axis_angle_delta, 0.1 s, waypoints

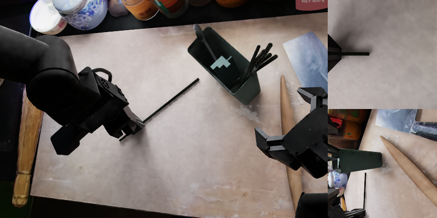R 281 -156 174, 54 54 -64, -71 70 -1, 82. L 289 176 28, -1 1 -100, 78 63 0, 5. Camera 144 -195 735, 23 39 -89, 9 -92 -37

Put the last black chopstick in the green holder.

right position: 0.0 0.0 0.1; rotation: 0.56 -0.48 -0.68 0.7; gripper: 8.2
left position: 0.1 -0.1 4.6; rotation: -0.30 -0.65 0.70 0.5; gripper: 0.0
